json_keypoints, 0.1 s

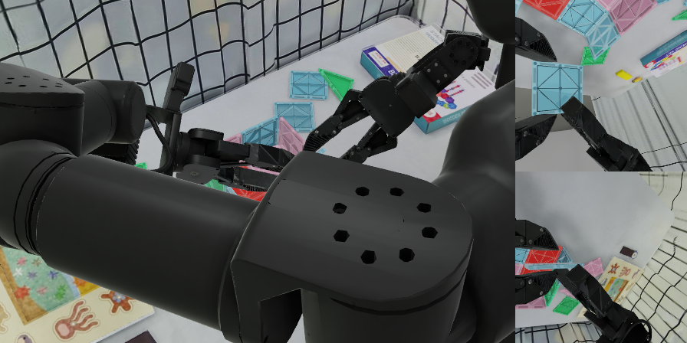R 343 -21 173, 21 72 -66, 84 22 50, 30. L 356 17 152, -47 -79 -38, -48 -13 87, 74. Camera -108 381 872, 53 -36 -77, -56 -83 0
{"right": {"points": [318.2, -107.2, 252.9, 321.8, -26.4, 160.8, 363.9, -15.2, 186.0]}, "left": {"points": [412.6, 112.2, 198.2, 333.1, 10.8, 193.0, 378.5, 22.9, 111.7]}}

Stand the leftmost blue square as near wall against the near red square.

{"right": {"points": [318.9, -102.1, 250.3, 335.0, -17.8, 165.9, 351.7, -13.3, 175.9]}, "left": {"points": [412.6, 112.1, 198.3, 335.7, 11.4, 188.8, 376.1, 22.2, 116.3]}}
